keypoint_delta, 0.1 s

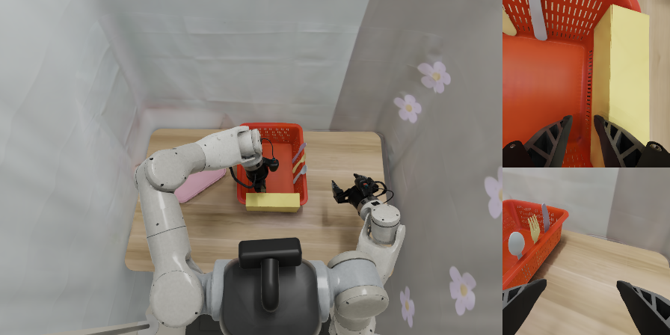R 320 1072 407, -25 56 79, 95 -1 30, 82. L 32 1132 405, 26 93 -27, 1 -28 -96, 26. Camera 1228, -1 92 39, 100 1 0

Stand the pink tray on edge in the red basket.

L488453508501505506490505514
